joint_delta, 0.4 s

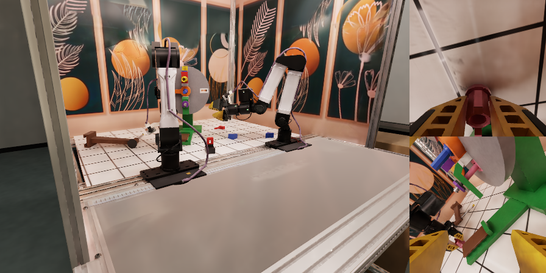R joints 42 80 12 62 1 42, 277 -71 148, 77 63 -12, 42 -63 -65, 70. L joints -23 101 59 -48 0 -100, 271 191 23, 0 0 -100, 98 -22 1, 22. Camera -667 608 328, 80 -54 -26, -55 -83 0

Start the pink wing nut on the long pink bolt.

R500500500500500500501 L491465527453500497490
